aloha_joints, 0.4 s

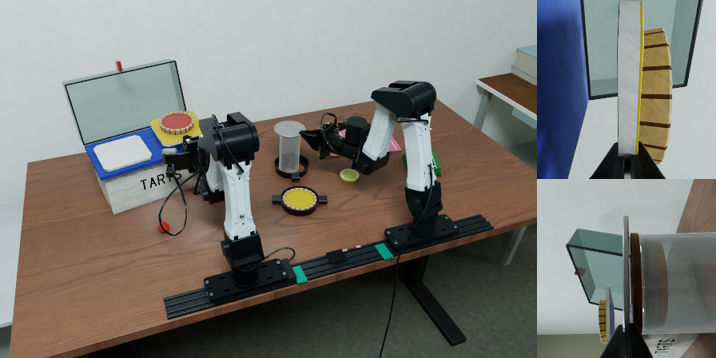R joints 20 109 27 83 -18 91, 393 -61 158, 80 61 0, -1 1 -100, 3. L joints 3 96 22 78 -6 -90, 411 296 201, 98 17 6, -6 -1 100, 8. Camera -728 453 922, 75 -27 -61, -33 -94 0
[0.052, 1.674, 0.381, 1.359, -0.099, -1.580, 0.08, 0.346, 1.908, 0.471, 1.441, -0.321, 1.589, 0.03]

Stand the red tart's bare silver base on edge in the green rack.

[0.057, 1.754, 0.357, 1.404, -0.121, -1.581, 0.00, 0.181, 1.368, 0.562, 0.740, -0.225, 1.195, 0.00]
